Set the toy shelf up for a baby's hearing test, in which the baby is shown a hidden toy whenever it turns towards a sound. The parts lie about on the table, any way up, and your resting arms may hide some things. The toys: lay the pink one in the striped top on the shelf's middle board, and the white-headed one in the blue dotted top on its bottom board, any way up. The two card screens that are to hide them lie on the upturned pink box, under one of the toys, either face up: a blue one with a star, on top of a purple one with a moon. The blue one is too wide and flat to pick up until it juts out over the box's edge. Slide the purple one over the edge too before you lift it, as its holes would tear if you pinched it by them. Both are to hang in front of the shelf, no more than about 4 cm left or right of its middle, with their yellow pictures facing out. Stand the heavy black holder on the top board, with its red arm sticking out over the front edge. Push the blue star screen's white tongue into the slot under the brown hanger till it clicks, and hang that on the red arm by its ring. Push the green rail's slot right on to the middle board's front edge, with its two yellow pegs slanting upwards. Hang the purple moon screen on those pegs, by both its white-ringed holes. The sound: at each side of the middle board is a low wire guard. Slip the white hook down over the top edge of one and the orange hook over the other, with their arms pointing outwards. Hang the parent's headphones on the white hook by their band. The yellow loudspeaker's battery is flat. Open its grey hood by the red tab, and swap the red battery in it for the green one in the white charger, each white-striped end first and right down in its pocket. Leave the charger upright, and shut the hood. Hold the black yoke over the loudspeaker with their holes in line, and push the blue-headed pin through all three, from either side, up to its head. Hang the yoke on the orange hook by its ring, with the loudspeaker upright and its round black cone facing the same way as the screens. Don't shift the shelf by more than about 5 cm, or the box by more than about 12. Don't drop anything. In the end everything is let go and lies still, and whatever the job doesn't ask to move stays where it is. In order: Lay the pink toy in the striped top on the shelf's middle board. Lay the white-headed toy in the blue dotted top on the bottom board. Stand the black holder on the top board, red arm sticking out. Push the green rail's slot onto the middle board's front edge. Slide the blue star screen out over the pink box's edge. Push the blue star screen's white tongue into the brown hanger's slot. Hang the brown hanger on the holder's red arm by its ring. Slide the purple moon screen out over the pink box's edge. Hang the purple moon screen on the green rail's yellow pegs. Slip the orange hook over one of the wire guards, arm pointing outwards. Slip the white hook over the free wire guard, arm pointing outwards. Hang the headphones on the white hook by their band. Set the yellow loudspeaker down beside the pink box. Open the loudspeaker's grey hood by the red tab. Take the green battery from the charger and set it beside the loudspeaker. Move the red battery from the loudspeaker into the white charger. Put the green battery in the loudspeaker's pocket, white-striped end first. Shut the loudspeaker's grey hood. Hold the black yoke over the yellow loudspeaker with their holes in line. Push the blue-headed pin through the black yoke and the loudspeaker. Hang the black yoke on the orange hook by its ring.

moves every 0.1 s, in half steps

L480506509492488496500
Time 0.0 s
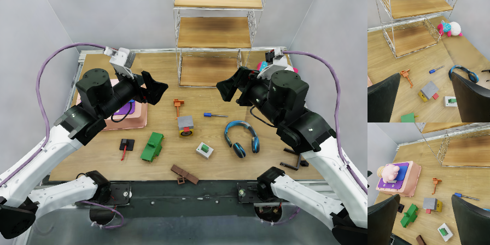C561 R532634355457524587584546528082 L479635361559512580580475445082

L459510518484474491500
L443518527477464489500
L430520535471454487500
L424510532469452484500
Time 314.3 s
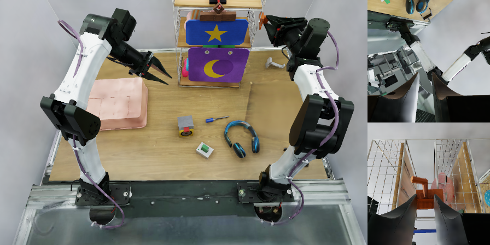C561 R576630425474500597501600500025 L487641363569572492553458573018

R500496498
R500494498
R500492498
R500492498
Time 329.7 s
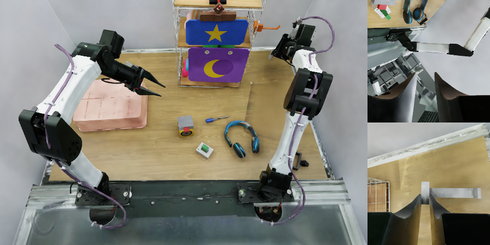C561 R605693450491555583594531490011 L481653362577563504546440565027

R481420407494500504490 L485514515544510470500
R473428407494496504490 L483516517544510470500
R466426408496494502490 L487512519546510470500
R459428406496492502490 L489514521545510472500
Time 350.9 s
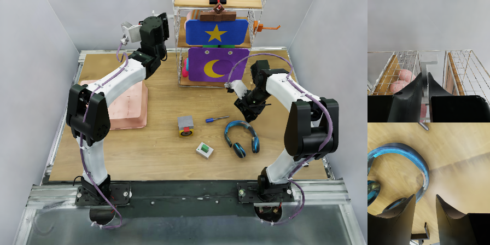C561 R564703363479597509558505581030 L479633436483504598502400504007

L512490499
L512500501
L512514501
L512524501
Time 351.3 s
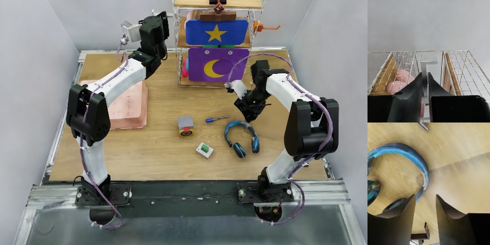C561 R564703363479597509558505581030 L479631436483502598501400503007

L510534502
L508546502
L508548504
L506546504
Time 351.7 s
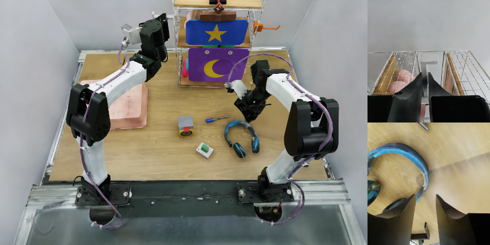C561 R564703363479597509558505581030 L479634436483501598500400501007

L506544504
L504546506
L504548506
L504542506
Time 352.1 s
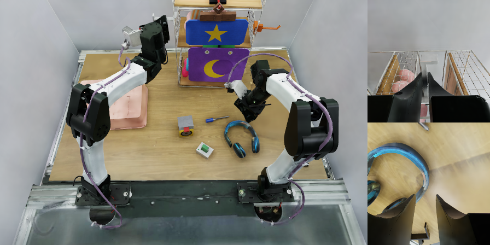C561 R564703363479597509558505581030 L479635435483501599499400500007

L506538506
L506536506496502504494
L506536506496502504494
L506536506496502504494
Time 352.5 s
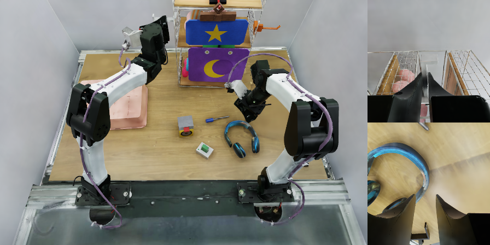C561 R564703363479597509558505581030 L479636435483500599499400500007

L504536506494502504494
L506530506494502504494
L506528506494502504494
L508522504496504504494
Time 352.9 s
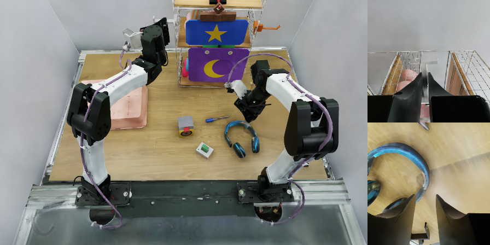C561 R564703363479597508558505581030 L479638436483501599500400501007

L506516502
L504508500
hold
hold
hold
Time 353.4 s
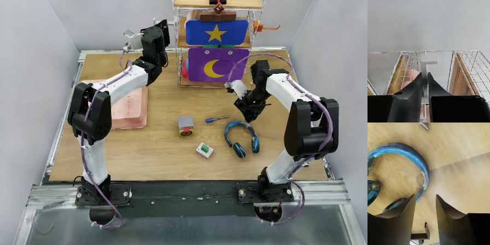C561 R564703363479597508558505581030 L479640436483502599500400502007

hold
hold
hold
hold
L502498500500500500540
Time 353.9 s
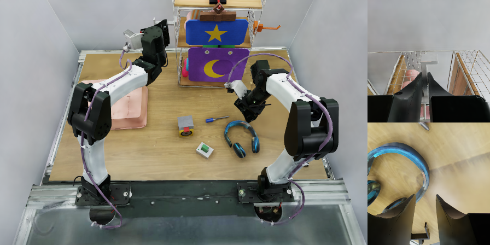C561 R564703363479597508558505581030 L479640436484502599500400502009

L502498498500500500540
L500498500500498500535
L492498500
L490498500500494500500
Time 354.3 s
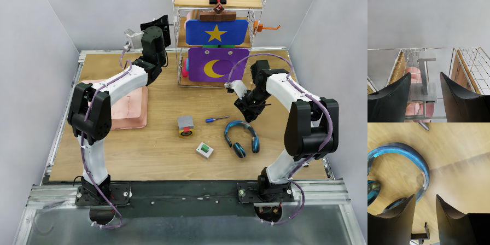C561 R564703363479597508558505581030 L480640436487502599501400502046

L490498500500494500500
L492498500
L492498500
L494498500
L496498500
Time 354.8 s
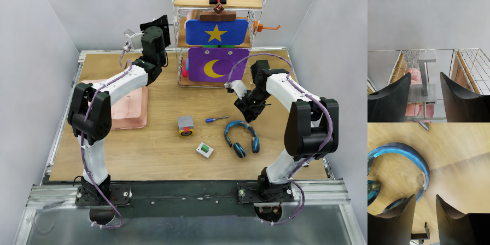C561 R564703363479597508558505581030 L479640436485502599501400502046

hold
hold
hold
hold
R506472496 L499478486502500498500
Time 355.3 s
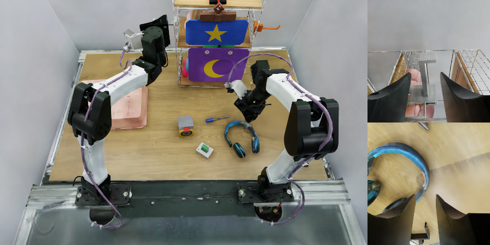C561 R564703363479597508558506581030 L479640436484502599501400502046

R512442493 L497458474504500496500
R506466498 L498462468
R499490512506498502500 L494466464
R491522518506496502500 L490468467
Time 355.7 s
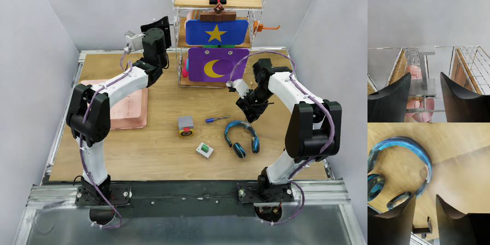C561 R565700361479598507559507580030 L480640433485503599501400503046

R491526518504496502500 L487470475
R491522518 L487472471504500496500
R495514518 L488472465506500496500
R495512516 L490468463506500496500
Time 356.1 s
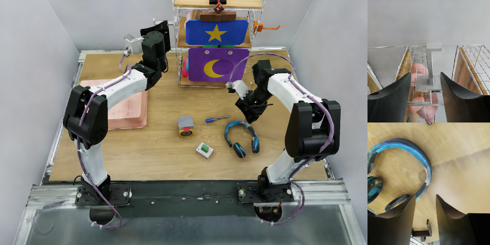C561 R564702361479598507559507580030 L480643430485505599503400506046

R495510514 L490462465508500494500
R495510512 L491458470510500494500
R496510510 L489464471508498494500
R496506508 L489466471508498494500
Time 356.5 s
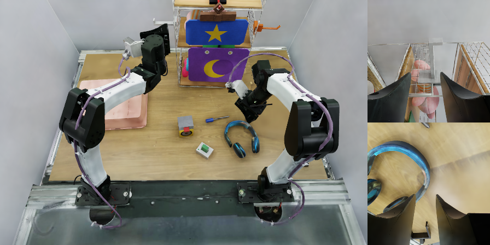C561 R564703362479597508559507580030 L480643427485505599503400506046

R498502506 L489466471508498494500
L489466473508498494500
L489462479510498492500
L491458486510500492500
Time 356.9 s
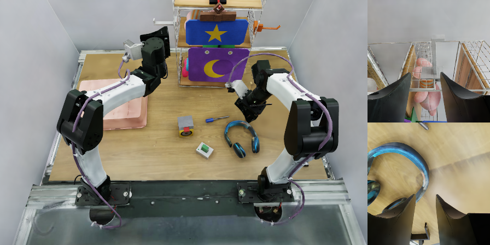C561 R564703363478597508559506581030 L480644425485506599504400507046

L490460490510500492500
L490460490510500492500
L490460490510500492500
L490460490510500492500
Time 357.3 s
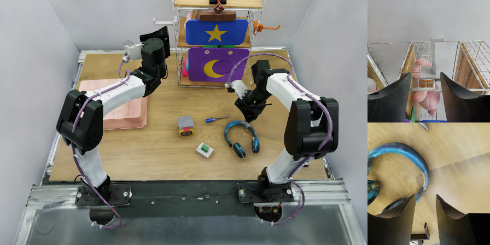C561 R564703363478597508558506581030 L479643424485505599503400506046

L492462492508500494500
L494470496506500494500
L496488500
hold
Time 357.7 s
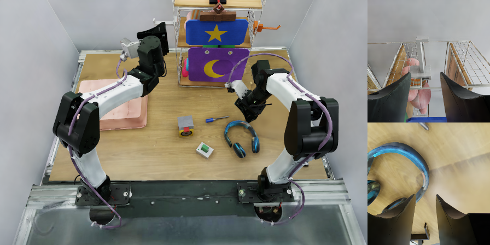C561 R564703363478597508558506581030 L479638423485502599501400502046

L502506502
L504506502
L504506502
L502506502
L502506502
L502506502
L502506502
L502506502
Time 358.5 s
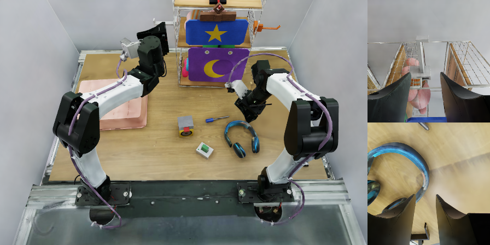C561 R564703363478597508558506581030 L479638423485502599500400502046

L502506502
R498512500 L500506502
R498524500502498502500 L500506502
R498536502 L500506502
R496546500504496504500 L502506502
R498550500 L502506502
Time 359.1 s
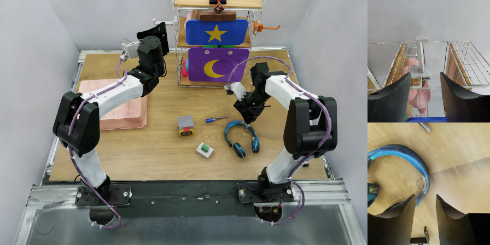C561 R563707362477597507557507582030 L479638423485502599500400502046

R498548502504498502500 L502506502
R498534506506498502500 L502506502
R498530508506498502500 L502504502
R496526506 L500504502
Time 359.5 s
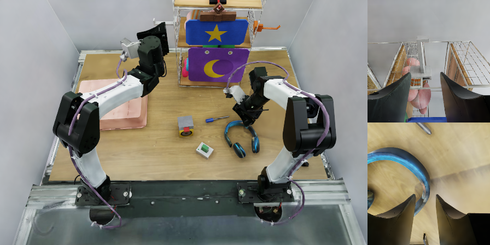C561 R563711363477597508557507582030 L479638423485502599500400502046

R496528502 L500504502
R496530498
R498530498
R498530500
